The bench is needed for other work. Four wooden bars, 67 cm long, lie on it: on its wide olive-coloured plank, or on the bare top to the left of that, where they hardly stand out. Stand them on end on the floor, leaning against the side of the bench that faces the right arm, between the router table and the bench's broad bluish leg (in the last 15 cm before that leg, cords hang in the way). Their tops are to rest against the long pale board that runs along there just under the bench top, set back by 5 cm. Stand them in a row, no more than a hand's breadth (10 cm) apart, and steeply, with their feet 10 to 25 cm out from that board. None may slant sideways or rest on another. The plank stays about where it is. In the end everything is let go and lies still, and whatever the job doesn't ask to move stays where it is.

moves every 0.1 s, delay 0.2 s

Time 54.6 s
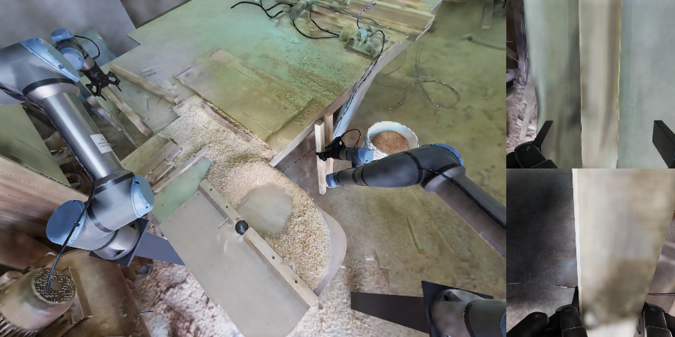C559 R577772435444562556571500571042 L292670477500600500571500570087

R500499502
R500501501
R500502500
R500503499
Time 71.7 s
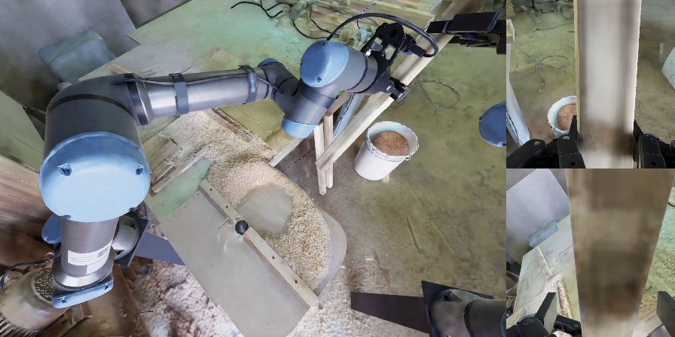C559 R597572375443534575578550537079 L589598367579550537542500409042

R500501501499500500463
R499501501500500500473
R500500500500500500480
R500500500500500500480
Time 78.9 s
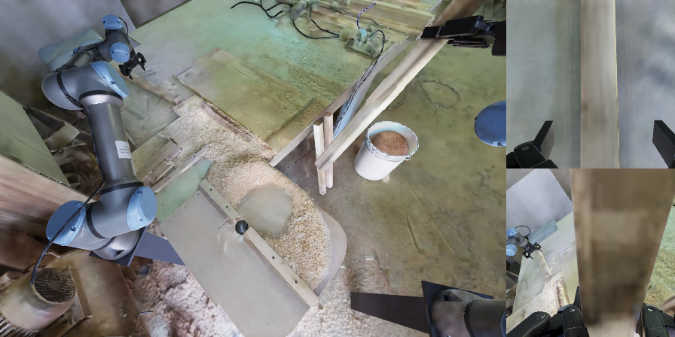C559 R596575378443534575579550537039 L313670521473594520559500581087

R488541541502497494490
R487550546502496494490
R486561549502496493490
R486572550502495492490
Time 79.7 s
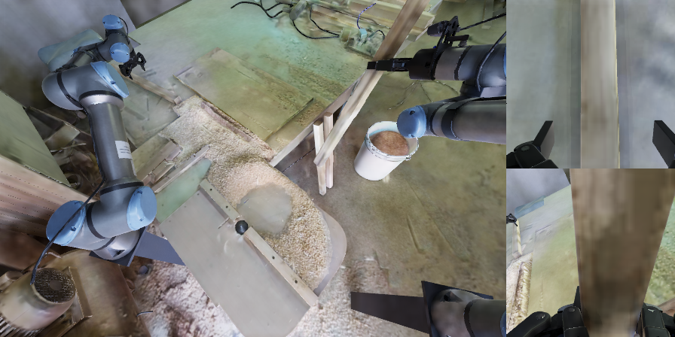C559 R587619410442542570582533547039 L313670521473594520559500581087

R488617527502493491490
R490622519503493491490
R492624509503493491490
R494626500503493491490
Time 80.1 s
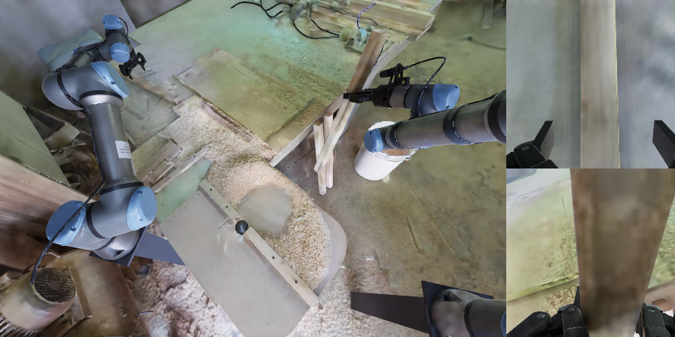C559 R582661421442546567580522555039 L313670521473594520559500581087

R497623490502493491490
R499618482502493492490
R500611475502494492490
R502603470502494493490
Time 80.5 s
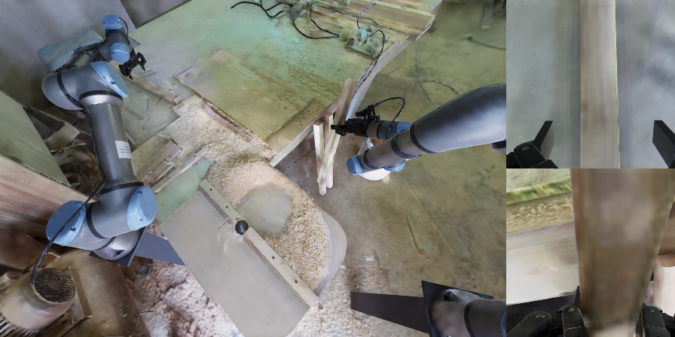C559 R581707418442551563577511562039 L313670521473594520559500581087

R503593467502494494490
R505581466502495495490
R505568468501496496490
R504554472501497496490
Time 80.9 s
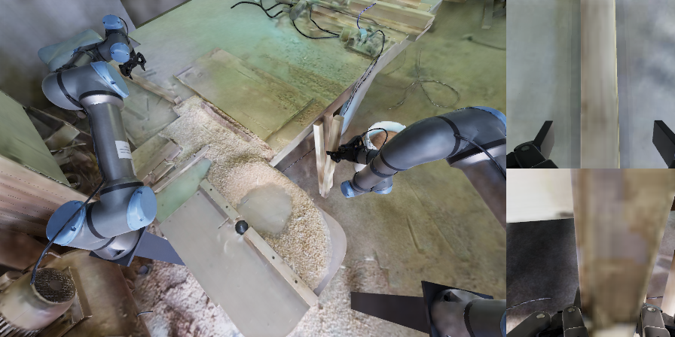C559 R582742407441554560573504568039 L313670521473594520559500581087

R503539479501497497490
R502523487
R501509495
R501502499
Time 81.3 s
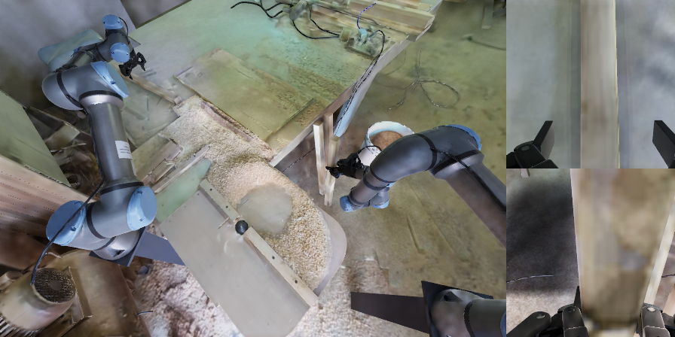C559 R583758398441556558571500571039 L313670521473594520559500581087

hold
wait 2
R494504507
R479513525498500499490
R459523544497500497490
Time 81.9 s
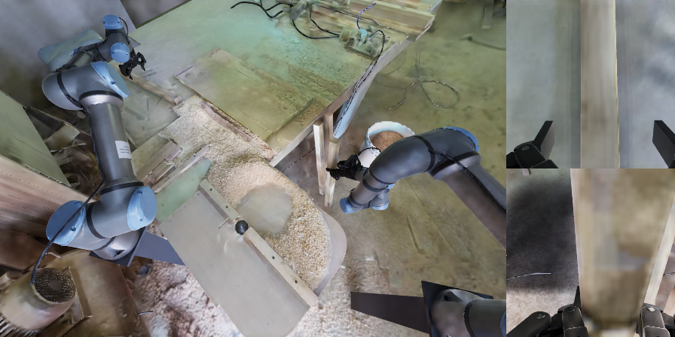C559 R583759398441556559571500571039 L313670521473594520559500581087

R446526554496500496490
R446523549497500496490
R461515534497500498490
R480507516
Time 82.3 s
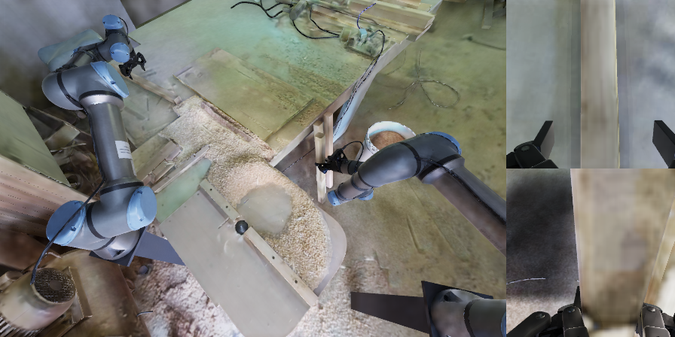C559 R567767416444560556571500571039 L313670521473594520559500581087

R495502504
hold
hold
hold
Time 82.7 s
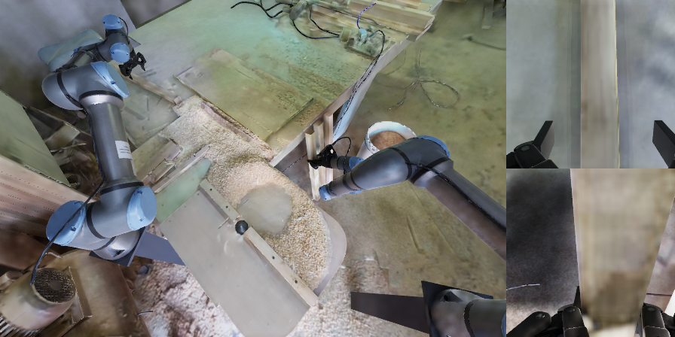C559 R562769420444562555571500571039 L313670521473594520559500581087

R499501500
R498501500
R498502501
R498502501
R498502502
R498502501
R498502502
R498502501
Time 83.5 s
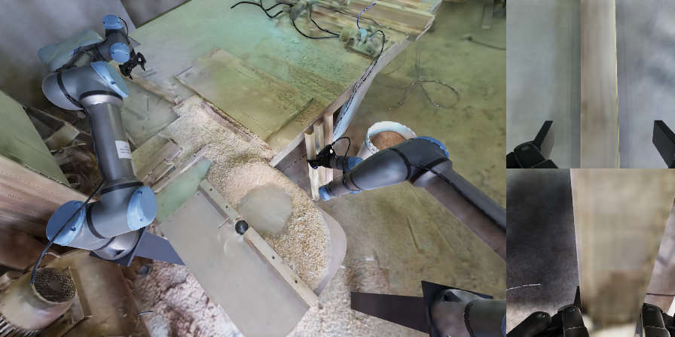C559 R561769420444562555571500571039 L313670521473594520559500581087

R499502501
R499502500
R500502500
R500502500
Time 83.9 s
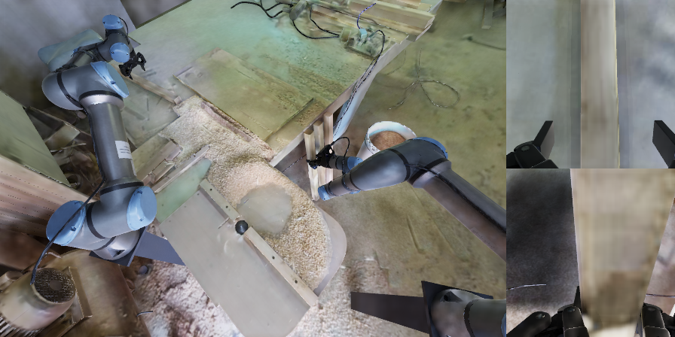C559 R561770421444562555571500571039 L313670521473594520559500581087

R500503500
R500503501
R500503501
R500502500
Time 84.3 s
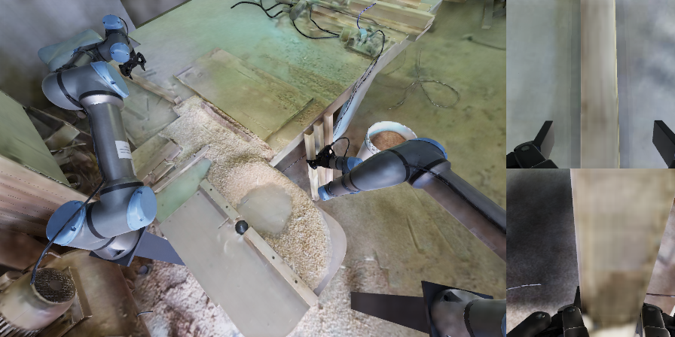C559 R561770421444562555571500571039 L313670521473594520559500581087

R500503500
R500503500
R500503500
R500502500
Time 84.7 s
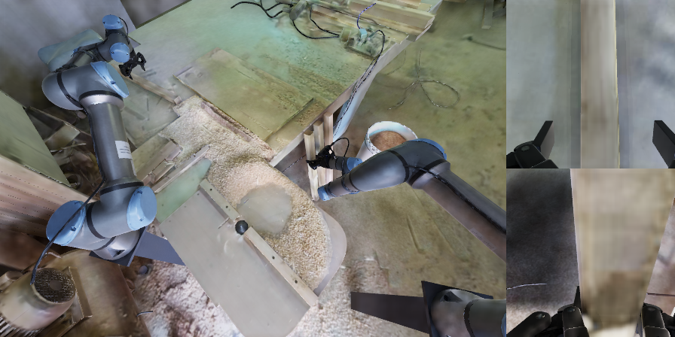C559 R561771421444562555571500571039 L313670521473594520559500581087

R500503500
R500504499
R500504499
R500500500
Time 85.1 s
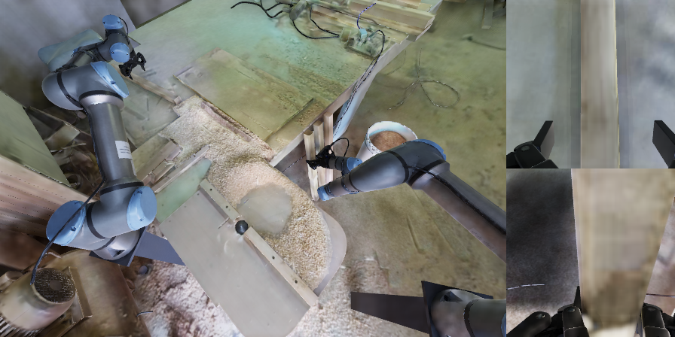C559 R560772421444561556571500571039 L313670521473594520559500581087

hold
hold
hold
hold
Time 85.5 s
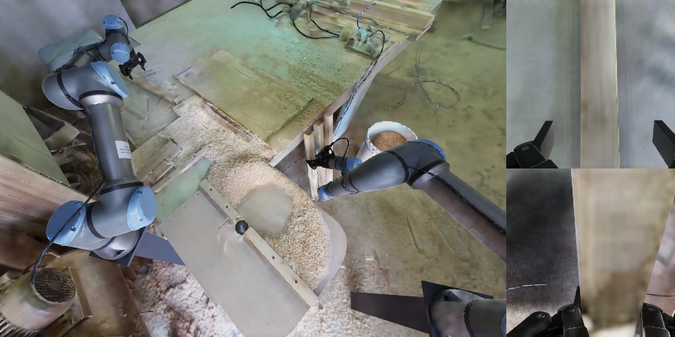C559 R560772421444561556571500571039 L313670521473594520559500581087

R500500500500500500516
R500500500501500500516
R500500500501500500516
R501500499500500500510
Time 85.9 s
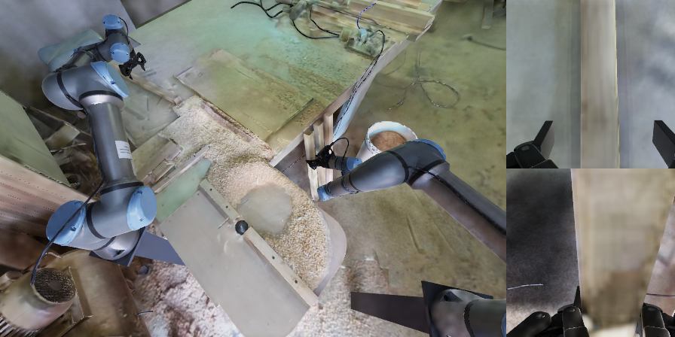C559 R560772421444561555571500571045 L313670521473594520559500581087

R502498497
R505496495
R510485491
R515480486
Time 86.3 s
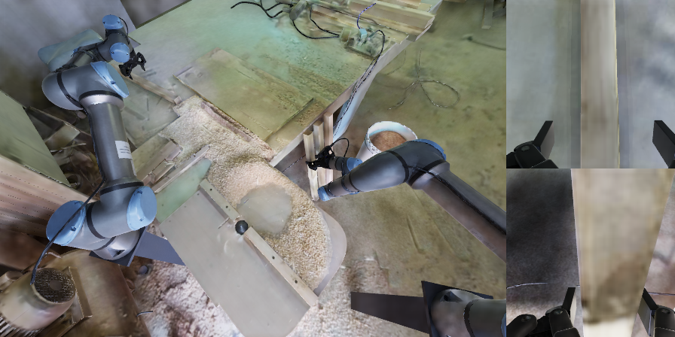C559 R561772420444562555571501571055 L313670521473594520559500581087

R523467477
R530460472
R531450470501501502500
R529448472501502503500
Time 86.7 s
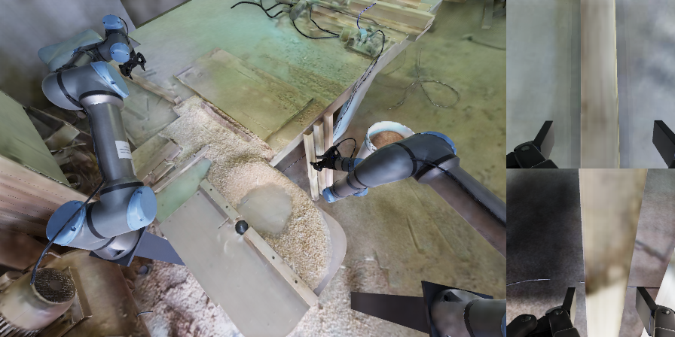C559 R567764414444562555571501571055 L313670521473594520559500581087

R524444475500503504532
R522442477500503505532
R517439481500504506532
R515438482500504506519
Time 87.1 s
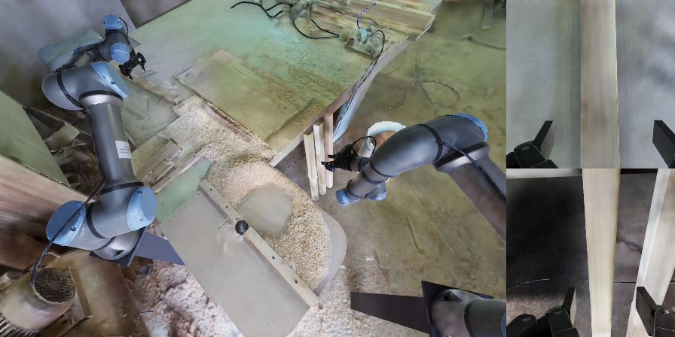C559 R579742402443560557573504569068 L313670521473594520559500581087

R513437484499504505507
R513436484499503505500
R511436485500504506500
R511436486500504506500
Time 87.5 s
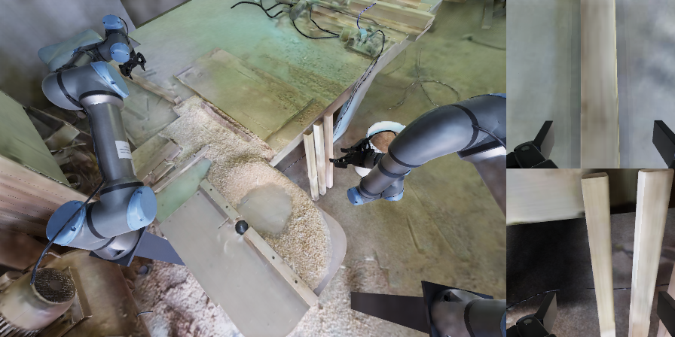C559 R583723396442557559575509565087 L313670521473594520559500581087

R510436486500504506500
R511435486500504505500
R510436486500504506500
R511436486500504506500
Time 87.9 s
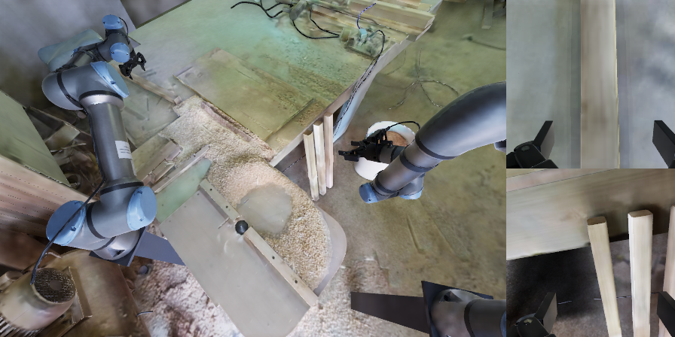C559 R587700390441553561577515561087 L313670521473594520559500581087

R511436486499503506500
R510436486499503505500
R510436486499504505500
R510436486500504505500
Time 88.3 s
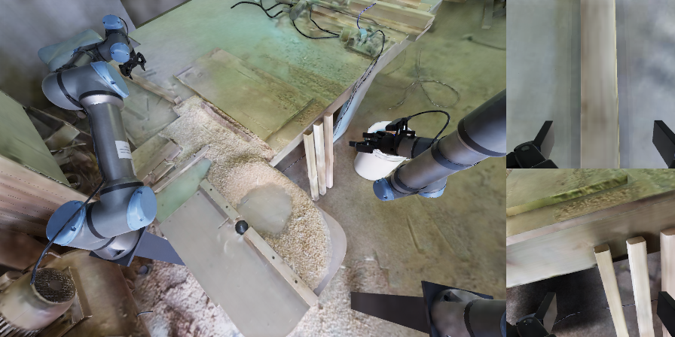C559 R592674384440549564579522557087 L313670521473594520559500581087

R511436486500504506500
R511436486500504506500
R510436485499504506500
R510436485499504505500
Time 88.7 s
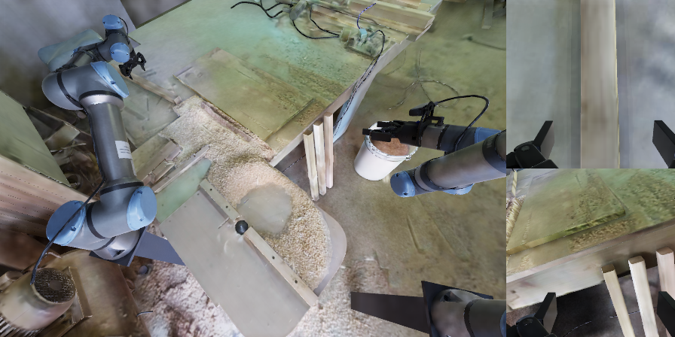C559 R595654380441546566580527553087 L313670521473594520559500581087

R510437486499504505500
R511437486500504505500
R511436485500504506500
R510436485500504506500
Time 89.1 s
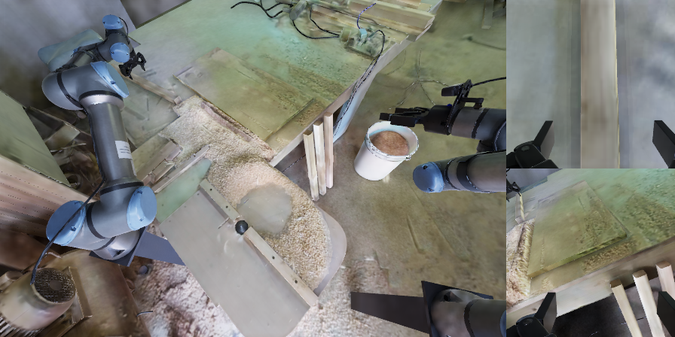C559 R599628374441543569581534548087 L313670521473594520559500581087

R510436485499504506500
R510437486499503505500
R511435486500503505500
R510435486500504505500
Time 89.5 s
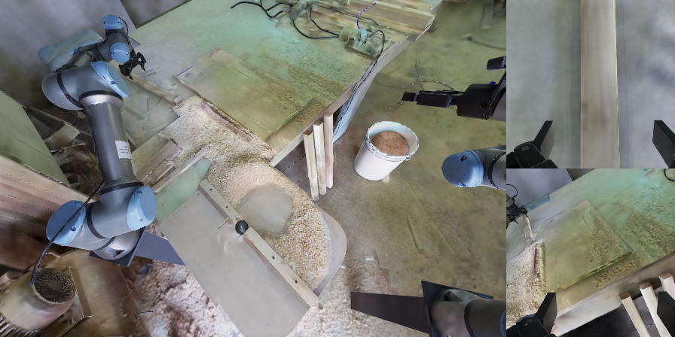C559 R603605368442539571580540544087 L313670521473594520559500581087

R510435485500504506500
R511435486499504506500
R511435486500504506500
R511435486500504505500
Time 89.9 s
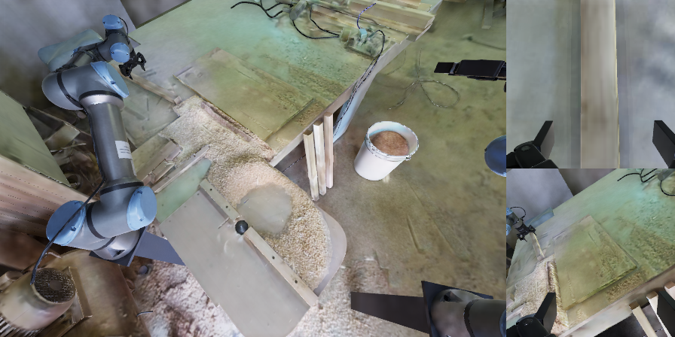C559 R606585363443536573580545540087 L313670521473594520559500581087

R506459491500502503500
R503481496
hold
hold
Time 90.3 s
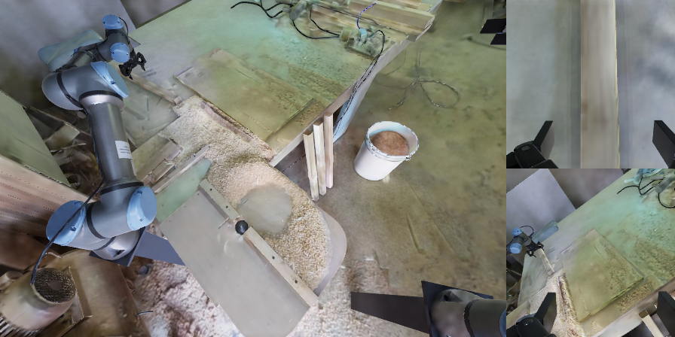C559 R609566359443534575579550537087 L313670521473594520559500581087

hold
hold
hold
hold
hold
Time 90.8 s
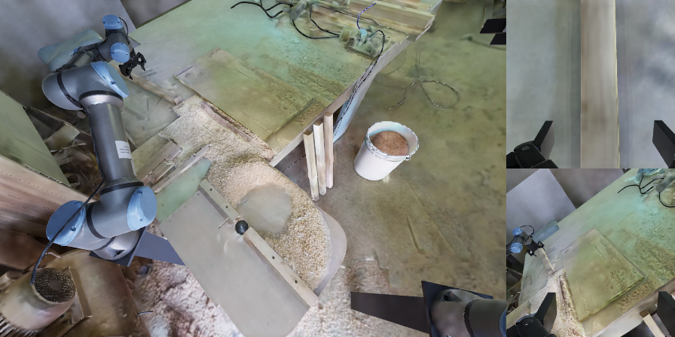C559 R609566359443534575579550537087 L313670521473594520559500581087

hold
L498505501
L497511502
L495515503
L494515503501499500500
L495511502
L496511502
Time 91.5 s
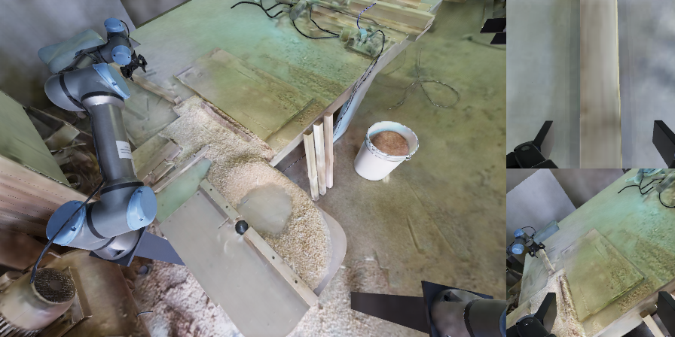C559 R609566359443534575579550537087 L312674521473594520559500581087

L496514502
L495517503
L494515504
L495515504
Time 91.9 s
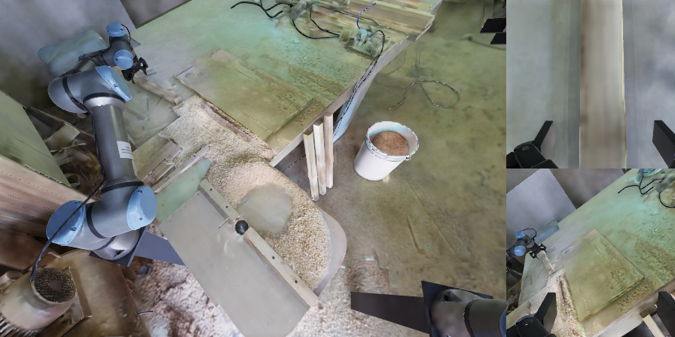C559 R609566359443534575579550537087 L311680522472594520558500581087

L495515504
L497509503500500500460
L498503502500500500460
L499499501500500500460
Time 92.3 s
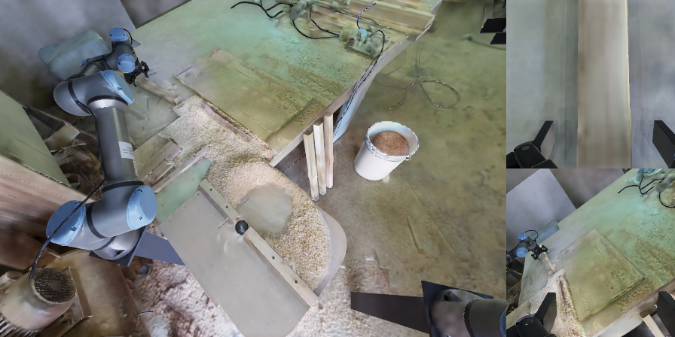C559 R609566359443534575579550537087 L309685524472594520558500581087

L499500500500500500460
L499500500500500500464
L499500500501500500473
L500500500501500500478
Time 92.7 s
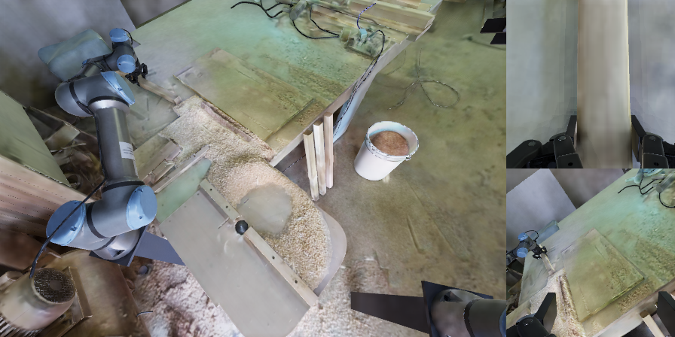C559 R609566359443534575579550537087 L309685524472594520558500581045

L500500500500500500478
L500500499499500500478
hold
hold
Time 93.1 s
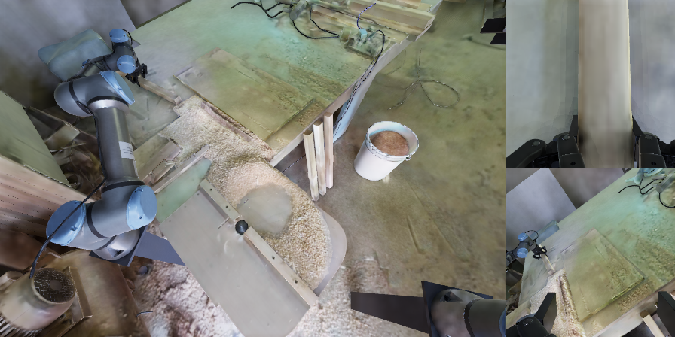C559 R609566359443534575579550537087 L309685524472594520558499581042

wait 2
L500496499
L500492498
L501480496
L501469496
L507451494
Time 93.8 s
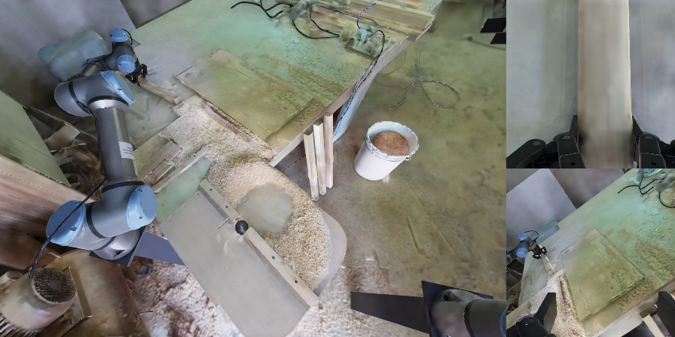C559 R609566359443534575579550537087 L309684523473594519558500581042

L513442492
L519436491
L521437492
L522438492
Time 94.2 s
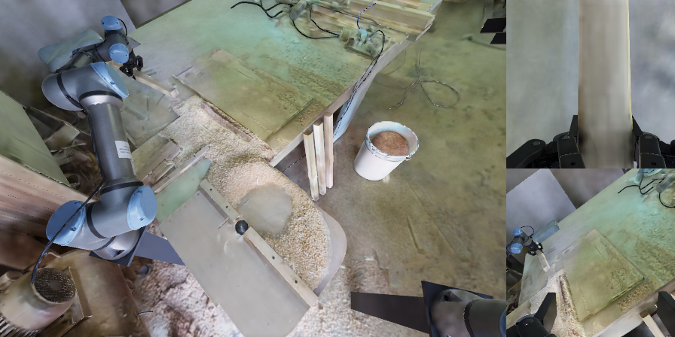C559 R609566359443534575579550537087 L312668520473594519558500581042

L523437492
L514459495
L506479499
L499495501
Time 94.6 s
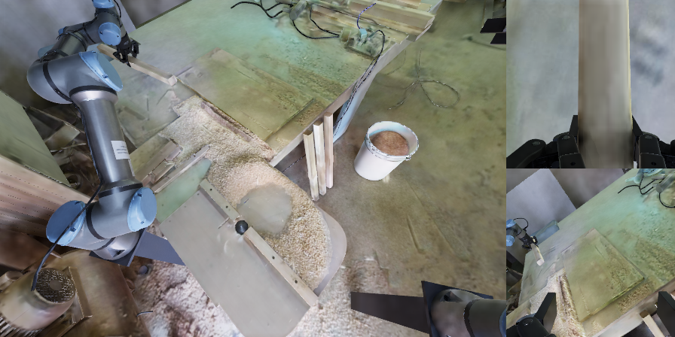C559 R609566359443534575579550537087 L321646517473594519558500581042

L499496501
L499495501
L499496501
L499496501
L499496501
L506495503502501500490
L524494509503505501490
L553493517505510501490
L585490524508516501490
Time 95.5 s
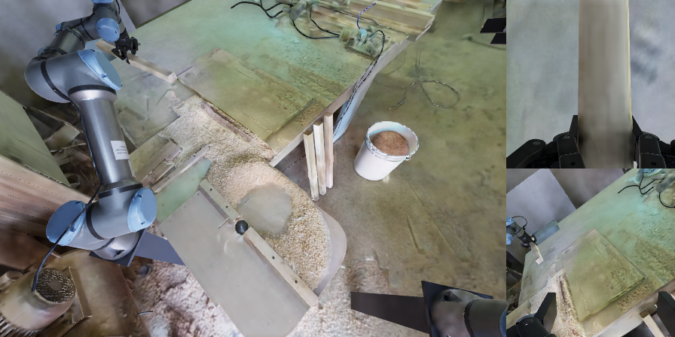C559 R609566359443534575579550537087 L322646517473594520559500581042

L613488527510520501490
L640484525512525502490
L663482518514528502490
L610487507510519501490
